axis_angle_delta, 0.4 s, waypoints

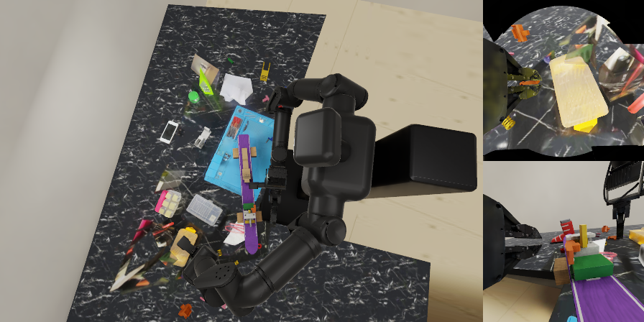R 83 257 87, -14 94 -30, -5 -31 -95, 17. L 401 514 24, 20 31 -93, -40 -84 -37, 11. Camera 245 211 1259, 4 -19 -98, -98 -21 0

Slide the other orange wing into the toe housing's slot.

right position: 0.0 0.0 0.0; rotation: -0.32 -0.92 0.25 0.1; gripper: 1.7
left position: -1.8 -4.0 3.9; rotation: -0.40 0.53 -0.75 7.7; gripper: 0.4
